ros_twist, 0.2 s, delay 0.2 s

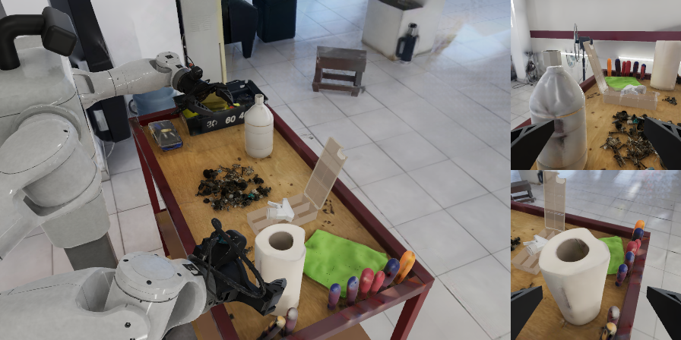R 261 -416 239, 78 30 -55, 37 -93 1, 89. L 441 229 153, 35 -93 -14, -93 -36 1, 90. Camera 81 -784 810, 33 69 -65, 90 -43 0

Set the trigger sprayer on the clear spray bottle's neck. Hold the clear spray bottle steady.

right_twist: {linear: {x: 0.000, y: 0.000, z: 0.000}, angular: {x: 0.00, y: 0.00, z: 0.00}}
right_gripper: {position: 0.089}
left_twist: {linear: {x: 0.059, y: -0.039, z: 0.002}, angular: {x: -0.01, y: -0.05, z: 0.34}}
left_gripper: {position: 0.090}
